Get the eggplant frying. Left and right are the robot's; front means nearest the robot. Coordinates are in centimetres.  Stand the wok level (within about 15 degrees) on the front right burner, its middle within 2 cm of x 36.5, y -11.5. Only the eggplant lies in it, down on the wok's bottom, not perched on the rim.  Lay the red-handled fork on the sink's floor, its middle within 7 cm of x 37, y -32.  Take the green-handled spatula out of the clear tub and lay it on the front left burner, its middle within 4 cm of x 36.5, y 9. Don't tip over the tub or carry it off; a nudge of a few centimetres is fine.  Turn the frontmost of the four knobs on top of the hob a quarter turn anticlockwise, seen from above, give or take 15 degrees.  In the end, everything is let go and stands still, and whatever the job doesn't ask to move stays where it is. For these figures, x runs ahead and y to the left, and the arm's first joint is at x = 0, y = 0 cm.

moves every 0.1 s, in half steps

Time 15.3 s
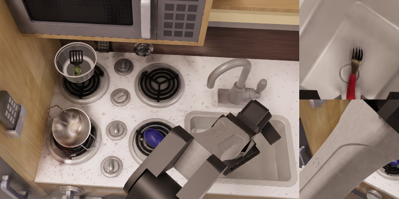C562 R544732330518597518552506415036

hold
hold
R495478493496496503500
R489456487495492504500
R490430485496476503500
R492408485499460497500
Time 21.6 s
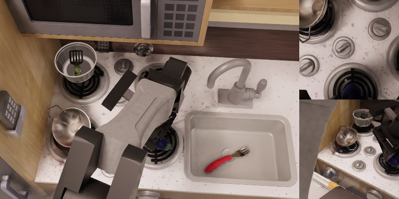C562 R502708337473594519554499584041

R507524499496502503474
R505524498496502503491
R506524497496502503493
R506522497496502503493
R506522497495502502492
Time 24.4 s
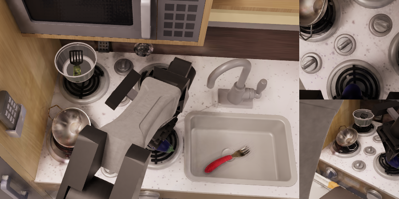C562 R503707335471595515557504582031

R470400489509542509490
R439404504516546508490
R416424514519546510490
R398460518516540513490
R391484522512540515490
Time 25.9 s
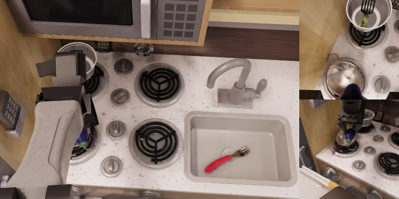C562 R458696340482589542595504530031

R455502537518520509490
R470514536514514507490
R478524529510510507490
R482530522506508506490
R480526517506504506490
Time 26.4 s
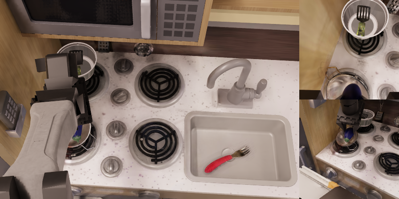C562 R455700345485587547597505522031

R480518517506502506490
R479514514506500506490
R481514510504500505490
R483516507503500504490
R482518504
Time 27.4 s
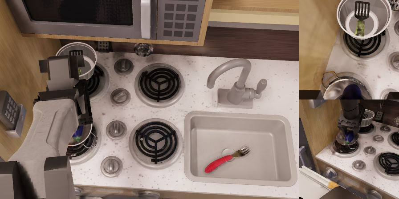C562 R455705347486587547598505519031

R482500500503498504490
R487500500
R491502500
R496500500
hold
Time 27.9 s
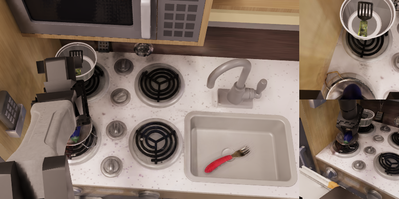C562 R454705347485587548598506520031

hold
hold
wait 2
R498498499502498501518
R498498499502498501518
R498498499502498501514
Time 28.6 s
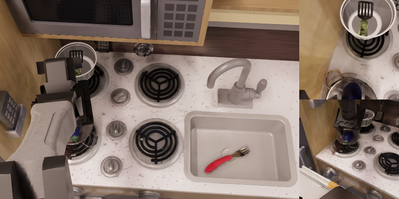C562 R453706346485587548598506520050

R499496502
R499494502
R499494502
R500494500
R501476489501490498500
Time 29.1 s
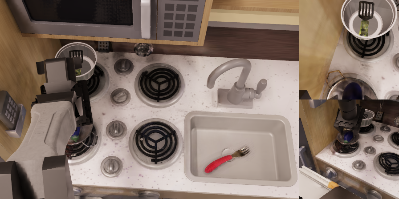C562 R453706347484586548598506520049

R503456477499478497500
R524446459505468496500
R541448449507464495500
R547464450507466495500
R549490451504464493500
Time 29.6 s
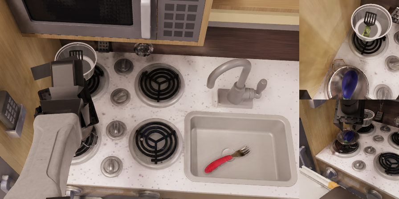C562 R457696342478583551594503535049

R537508456503462495500
R530516460503462495500
R524512467506460494500
R519506476507458495500
R513502484507464495500
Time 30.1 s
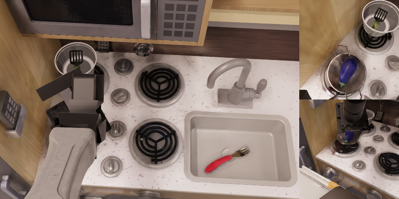C562 R463697336468581549583498556049

R513504484507460495500
R512506481507456495500
R512508481507456495500
R512510481507458495500
R508510484504468497500
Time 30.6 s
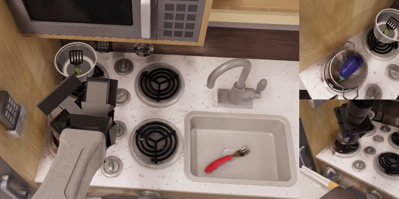C562 R465697335460579546568492573049

R507508486501478498500
R506508489497488501500
R504508488496494500500
R505508491495498502500
R505510491493500501500
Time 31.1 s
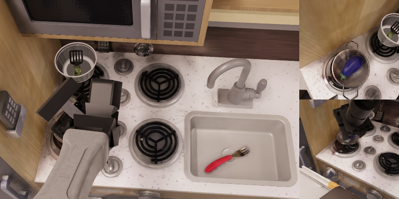C562 R465697334456578545561490578049

R505510491493500501500
R504508493
R503508495
R503504499
hold
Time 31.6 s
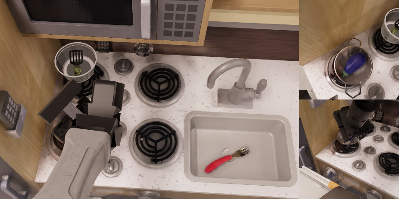C562 R466699332456580542561493579049

R502498505
R501496507
R501494507
R502494505
R500496504
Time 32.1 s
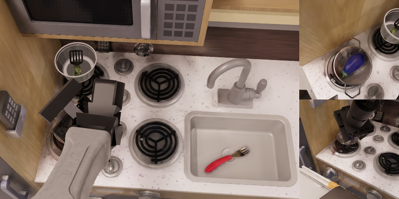C562 R466699333456580542561492579049

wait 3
R498512508499500502500
R495526513498500504500
R494540515494500506500
R494544515493500505500
R495534513495500504500
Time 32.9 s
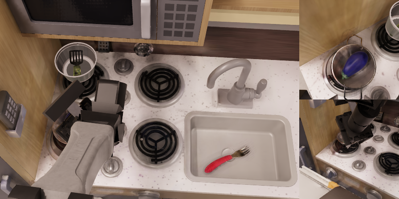C562 R465704333454580538561497579049

R497524514498502504500
R498518512498502504500
R498514512
R498508508499502502470
R499502506501502503470
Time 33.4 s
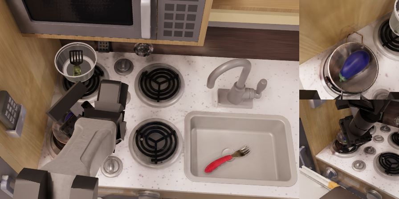C562 R465709334453581535561501579034

R499500506502502501483
R499500506502502501488
R499500506502502501488
R499500506502502501488
R499492502
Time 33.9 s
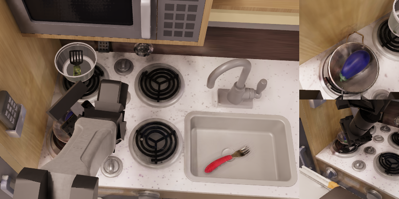C562 R465709335453581536561500579032

R499484497497500501490
R498480499500500500490
R499476502
R499482497
R499486493
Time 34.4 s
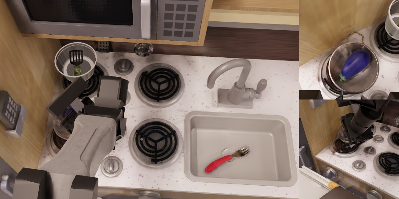C562 R465707336453581537562500579032

R498488492
R498490492
R498490492
R499490493
R498490495
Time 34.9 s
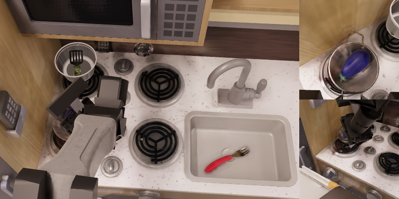C562 R465707335453581535562501579032

R499490497
R500490500
R500494500
hold
hold
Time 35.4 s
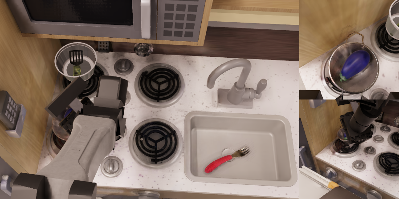C562 R465706335453581536562501579032

hold
R507484495498510499490
R517466489494520499490
R544460485496530498490
R574466485498536495490
R579484483498534495490
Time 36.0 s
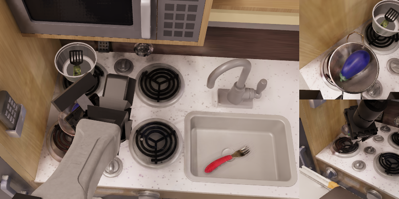C562 R471698334458580543571500570032

R583500476494532494490
R581510471494532494490
R579514470493530496490
R583516467494532494490
R584516465493532496490
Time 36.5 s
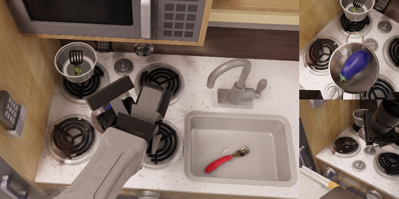C562 R488697331469580551584499554032

R580518465493530496490
R582518469494532494490
R578518471496530495490
R574518476497528494490
R554518483498520495490
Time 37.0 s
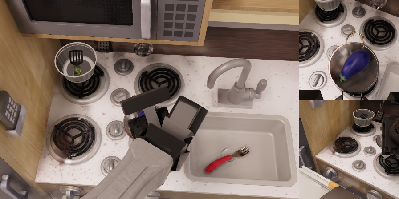C562 R503697327480581556593497536032

R540530489497514496490
R529540493497510496490
R527550492496510498490
R524556488494510499490
R519550490494508499490
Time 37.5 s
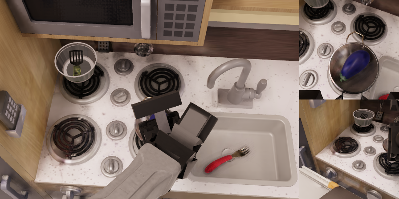C562 R508700326485580558595495532032

R512544490494506499490
R508542489493506501490
R506546485490506502490
R503550481489504503490
R500550479489504503490
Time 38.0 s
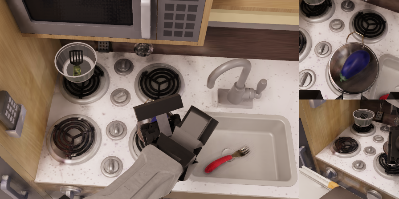C562 R508702326485580558595496531032

R500544482490504502490
R501538485491504500490
R504534488493504501490
R504532488493504501490
R502532488493504501490
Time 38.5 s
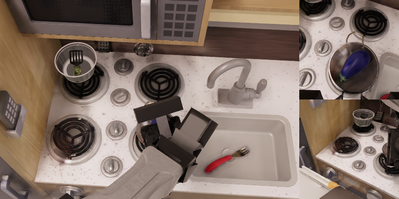C562 R508704326485580557595496530032

R502532488492504502490
R502528488493504501490
R504516493
R504504497
R504498502
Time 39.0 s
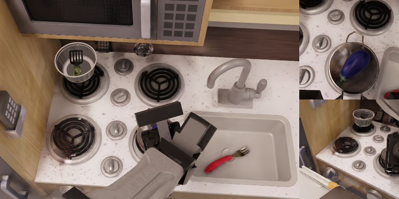C562 R508708324485582555596498529032

hold
hold
hold
hold
R498498499499498502516
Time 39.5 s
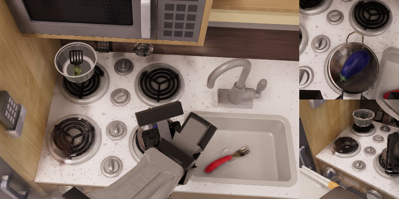C562 R509708324486582555596497529032

R498498499499498502516
R498498499499498502514
hold
hold
hold
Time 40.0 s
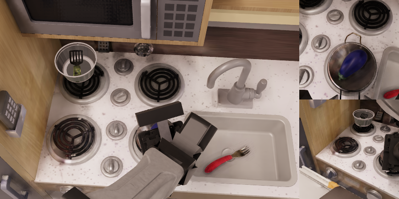C562 R509708324486583555596498529048

hold
R499476497501500503500
R498454490501502503500
R484430514518506505500
R467410541534508504500
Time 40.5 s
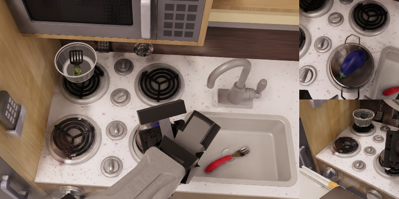C562 R509702323485581556596499527048

R447426562543508509500
R434454574545506513500
R431486566537504515500
R435492567537506515500
R440480575543508513500
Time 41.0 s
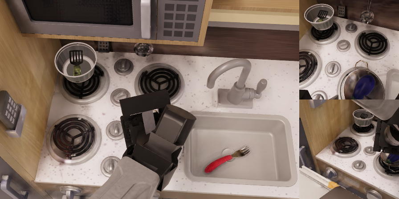C562 R497697334482567572597500524048

R447470574545508510500
R447464578546508511500
R445462582549508510500
R452466574545508508500
R450474573545510510500
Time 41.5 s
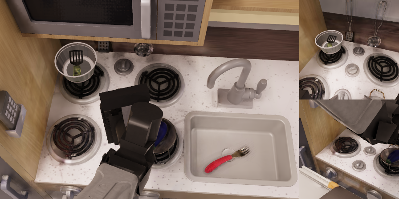C562 R485695346479547586597501523048

R453478572544514512500
R456476567542514511500
R455468571545514510500
R460458576547516509500
R457456581547518509500
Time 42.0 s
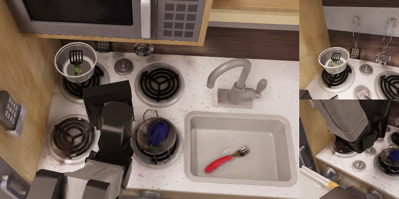C562 R474696359479528594598502521048

R453464579539518507500
R454466582531518505500
R461466581528520503500
R460472576520516501500
R455486569511512501500
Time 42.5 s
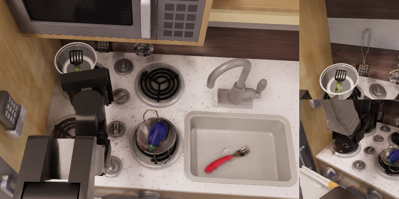C562 R464695372483516597599501517048

R448498563502508501500
R449510561495506502500
R458524554488504501500
R471534537486504501500
R485540528484504501500
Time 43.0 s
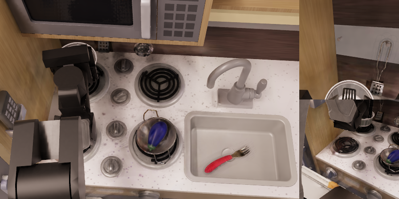C562 R453693386483514598599500517048

R490542524482504500500
R490538524484504501500
R487534520487504500500
R488528510488502501500
R489524508491502500500
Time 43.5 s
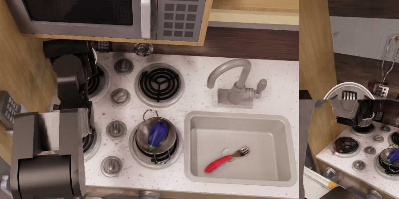C562 R452697391484520597599500516048

R491520509493502501500
R491514513
R490512515
R490512515
R491514509
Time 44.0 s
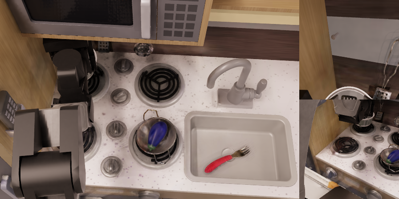C562 R452697395484521596599500516048

R490516502
R491516495
R491516495
R492514498
R493514496
